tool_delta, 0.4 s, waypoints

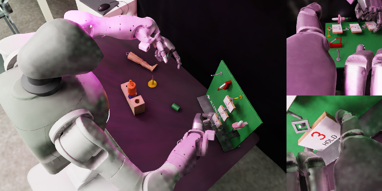R 371 1060 486, 94 10 31, 31 1 -95, 62, tips -56 -61 202, -54 -138 201, -26 -78 97, -6 -81 91, 13 -87 80. L 131 892 699, 9 18 -98, 65 73 20, 84, tips -61 52 195, -65 152 194, -28 80 95, -8 83 91, 11 89 81. Camera 1156, 0 86 51, 100 0 0

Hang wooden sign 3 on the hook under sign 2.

R497499503500500500458t500500500i500500500 L500500500500500500502t500500500i500499500
